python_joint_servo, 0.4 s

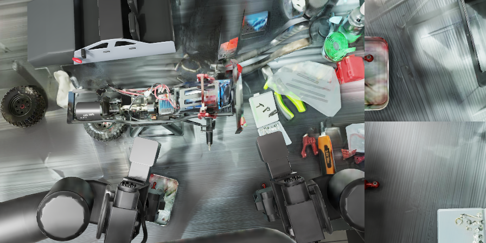R joints 24 -33 15 -133 -96 67 -77, 163 -158 36, 16 6 -99, 18 -98 -3, 32. L joints -33 52 -85 -128 103 27 70, 191 94 20, 18 -11 -98, -35 -94 4, 19. Camera 144 -24 852, 24 4 -97, -10 -99 -7
right.servo_j([0.419, -0.582, 0.267, -2.325, -1.671, 1.170, -1.337])
right.gripper.move(0.032)
left.servo_j([-0.569, 0.915, -1.483, -2.235, 1.805, 0.469, 1.226])
left.gripper.move(0.019)

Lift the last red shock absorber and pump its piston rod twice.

right.servo_j([0.372, -0.581, 0.311, -2.281, -1.707, 1.165, -1.387])
